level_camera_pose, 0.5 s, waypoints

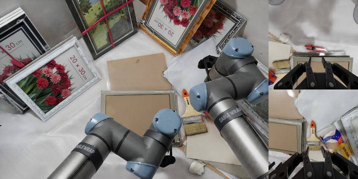R 289 818 287, -8 98 -19, 98 11 14, 50. L 75 845 104, -5 100 -7, -100 -5 -7, 45. Camera 972, 0 93 38, 100 0 0
R572705322492598481598511514050 L519711276495600493400495493045

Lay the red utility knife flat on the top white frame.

R569714323504598479598500518050 L520717270500600500400500506045
